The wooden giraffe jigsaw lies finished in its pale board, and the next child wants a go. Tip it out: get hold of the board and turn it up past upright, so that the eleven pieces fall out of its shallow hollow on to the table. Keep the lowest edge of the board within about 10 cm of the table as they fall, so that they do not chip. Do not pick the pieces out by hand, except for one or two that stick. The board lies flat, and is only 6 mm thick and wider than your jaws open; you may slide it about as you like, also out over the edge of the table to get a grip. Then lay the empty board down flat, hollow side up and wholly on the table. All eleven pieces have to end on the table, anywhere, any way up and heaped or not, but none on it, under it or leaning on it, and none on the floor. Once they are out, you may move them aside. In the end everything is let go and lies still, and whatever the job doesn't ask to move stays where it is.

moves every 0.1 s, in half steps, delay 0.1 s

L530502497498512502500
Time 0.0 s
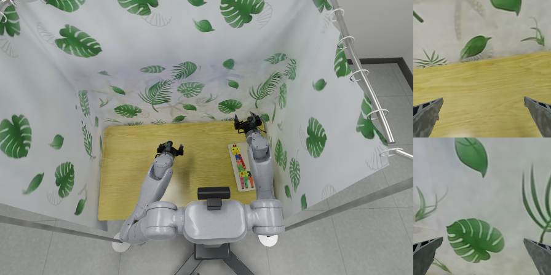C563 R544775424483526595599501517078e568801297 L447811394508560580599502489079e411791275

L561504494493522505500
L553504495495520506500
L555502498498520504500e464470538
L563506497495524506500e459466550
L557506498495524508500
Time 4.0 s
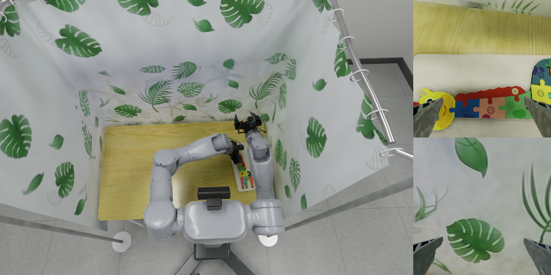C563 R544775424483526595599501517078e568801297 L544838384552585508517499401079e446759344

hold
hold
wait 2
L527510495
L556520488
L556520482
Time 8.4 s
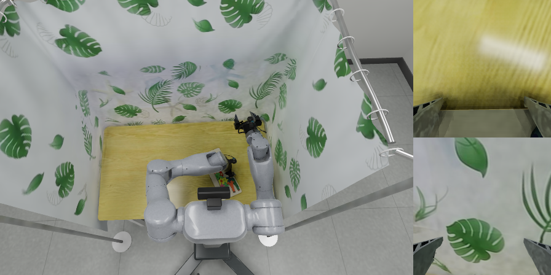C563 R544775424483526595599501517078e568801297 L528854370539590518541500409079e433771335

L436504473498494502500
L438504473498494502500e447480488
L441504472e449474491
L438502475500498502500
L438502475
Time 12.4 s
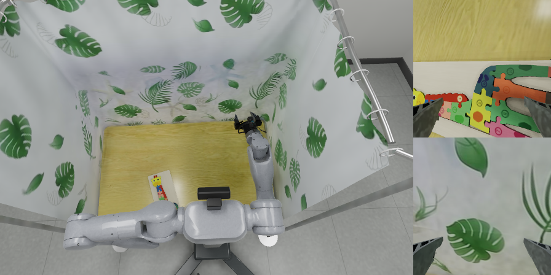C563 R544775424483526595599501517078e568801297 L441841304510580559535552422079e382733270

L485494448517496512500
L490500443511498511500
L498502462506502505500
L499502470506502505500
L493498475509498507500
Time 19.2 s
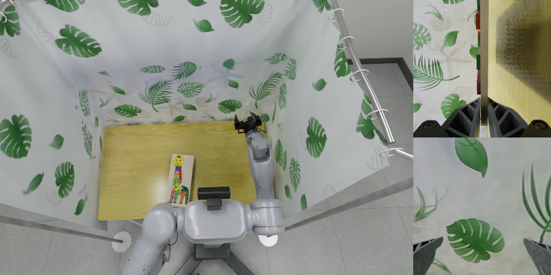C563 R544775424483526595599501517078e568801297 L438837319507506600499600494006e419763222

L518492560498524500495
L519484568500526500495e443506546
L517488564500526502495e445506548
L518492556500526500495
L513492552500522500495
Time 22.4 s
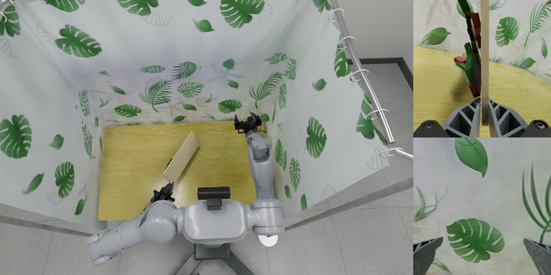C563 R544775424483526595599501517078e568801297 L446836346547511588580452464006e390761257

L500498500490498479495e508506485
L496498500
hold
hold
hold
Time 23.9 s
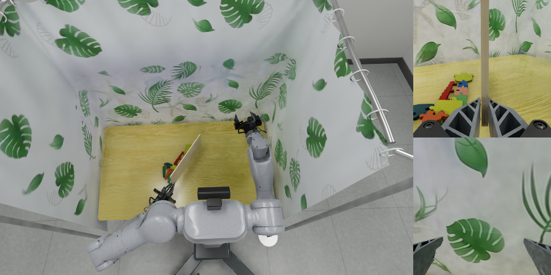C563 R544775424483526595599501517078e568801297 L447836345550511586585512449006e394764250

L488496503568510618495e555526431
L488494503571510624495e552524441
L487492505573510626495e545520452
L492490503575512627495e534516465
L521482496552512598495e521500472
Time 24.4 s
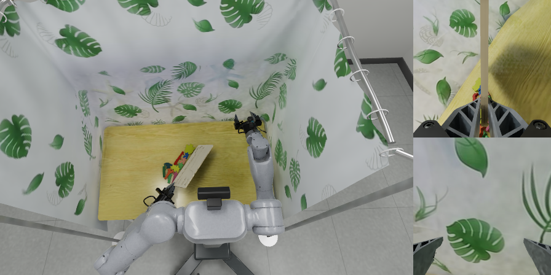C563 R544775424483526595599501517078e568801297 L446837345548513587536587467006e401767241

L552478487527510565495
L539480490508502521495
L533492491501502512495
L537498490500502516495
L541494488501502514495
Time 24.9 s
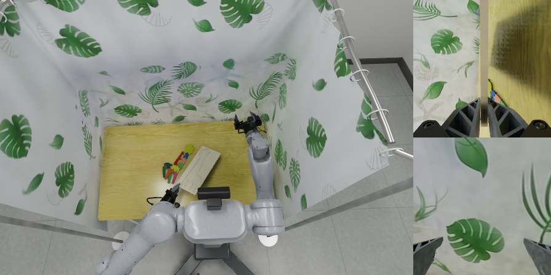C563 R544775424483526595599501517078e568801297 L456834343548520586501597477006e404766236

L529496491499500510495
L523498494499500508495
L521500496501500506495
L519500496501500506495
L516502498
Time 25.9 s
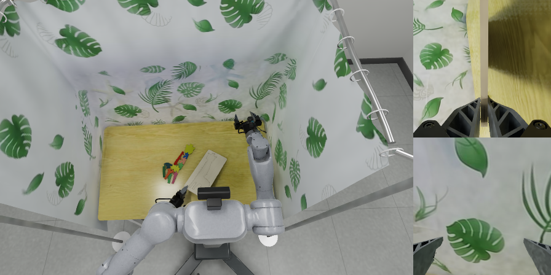C563 R544775424483526595599501517078e568801297 L466835340546527585487596477006e405766235

hold
hold
hold
L500508500494498503519
L500518500485500506519
L500534498477500512514
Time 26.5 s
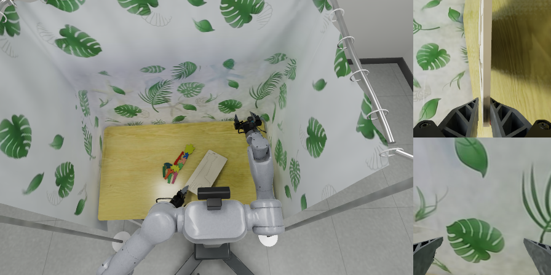C563 R544775424483526595599501517078e568801297 L466837340545532583485595472022e405766236

L498548498470500517500
L498548498470500517500
L498544500472500515500
L500530500479500512500
L502516502485500508500
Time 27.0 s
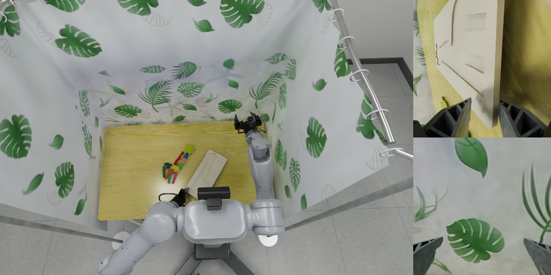C563 R544775424483526595599501517078e568801297 L465849339538558572472581449023e403767238

L495508491485500506500
L488504481487500507500e481482510
L483502472489500507500
L482502464487502507500
L480492462491502505500
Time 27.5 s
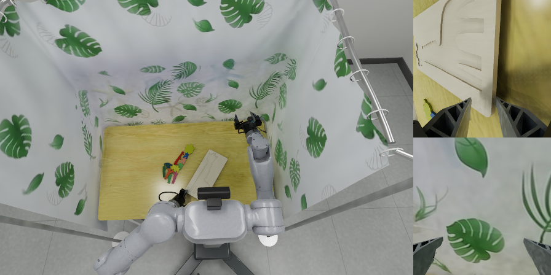C563 R544775424483526595599501517078e568801297 L463850334535568564468573440023e400763240

L478484459
L480462460502500498500
L480444462504500496500
L485430468504500496500
L489422473504500496500
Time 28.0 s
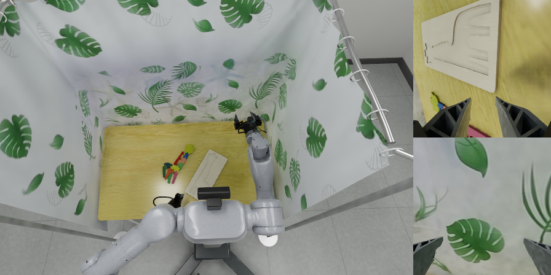C563 R544775424483526595599501517078e568801297 L458838327536566566469575442024e396749237

L494452483
L495490487e507482487
L496504496e507500491
hold
hold
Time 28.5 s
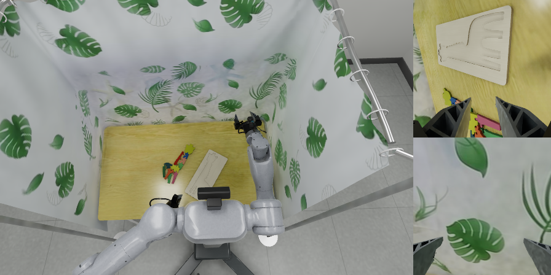C563 R544775424483526595599501517078e568801297 L457831325537564567470577443024e396740234

hold
hold
hold
hold
hold
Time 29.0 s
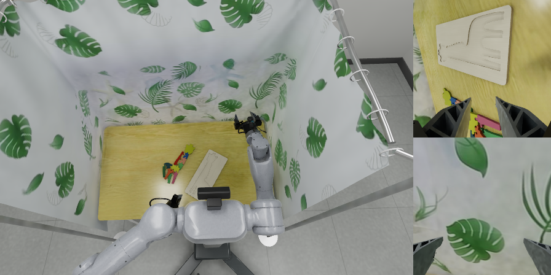C563 R544775424483526595599501517078e568801297 L457832325537565567470576443024e396740234

hold
hold
hold
hold
hold
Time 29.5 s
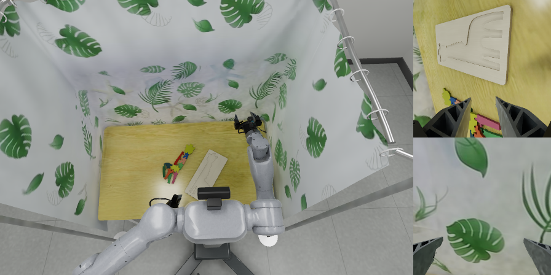C563 R544775424483526595599501517078e568801297 L457832325537565567470576443024e396740234

hold
hold
hold
hold
hold
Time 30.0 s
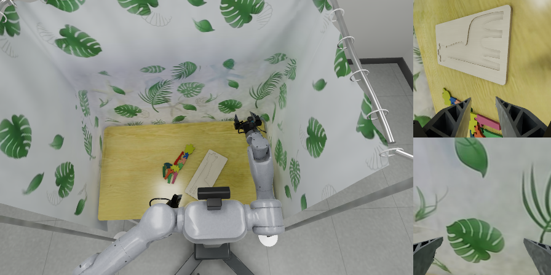C563 R544775424483526595599501517078e568801297 L457832325537565567470576443024e396740234

done
